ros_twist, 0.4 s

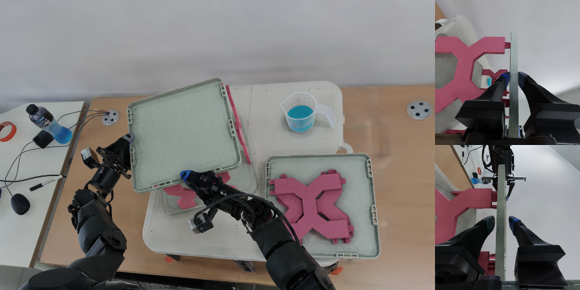R 322 114 199, 39 92 0, -1 0 100, 26. L 427 278 198, 94 -35 0, 0 -1 100, 14. Camera -3 -203 993, 44 27 -86, 14 -96 -23

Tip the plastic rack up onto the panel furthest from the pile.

right_twist: {linear: {x: -0.003, y: 0.001, z: -0.004}, angular: {x: -0.02, y: 0.02, z: 0.01}}
right_gripper: {position: 0.000}
left_twist: {linear: {x: 0.000, y: 0.001, z: 0.000}, angular: {x: -0.01, y: 0.00, z: 0.00}}
left_gripper: {position: 0.000}
